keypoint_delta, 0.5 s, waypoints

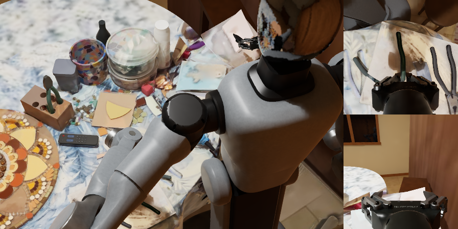R 273 1202 1229, -45 26 86, 89 1 46, 102. L -123 1343 625, 0 100 0, -69 0 -73, 15. Camera 1363, 0 82 57, 100 0 0

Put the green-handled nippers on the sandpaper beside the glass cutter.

L498488501495499494506499506
